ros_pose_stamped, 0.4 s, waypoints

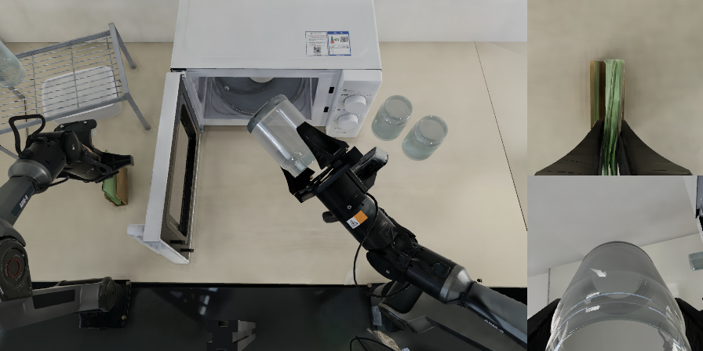R 211 -85 360, 70 67 24, -5 38 -92, 75. L 271 326 102, 19 4 -98, 18 -98 -1, 7. Camera -47 -48 866, 38 2 -93, 1 -100 -2
right_pose: {position: {x: 0.2110, y: -0.0853, z: 0.3602}, orientation: {x: -0.521, y: 0.328, z: -0.192, w: 0.765}}
right_gripper: {position: 0.0750}
left_pose: {position: {x: 0.2711, y: 0.3263, z: 0.1022}, orientation: {x: -0.991, y: -0.090, z: -0.099, w: 0.012}}
left_gripper: {position: 0.0075}

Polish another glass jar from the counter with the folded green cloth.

right_pose: {position: {x: 0.2111, y: -0.0850, z: 0.3597}, orientation: {x: -0.517, y: 0.327, z: -0.192, w: 0.767}}
right_gripper: {position: 0.0338}
left_pose: {position: {x: 0.2729, y: 0.3263, z: 0.0905}, orientation: {x: -0.990, y: -0.091, z: -0.105, w: 0.011}}
left_gripper: {position: 0.0355}
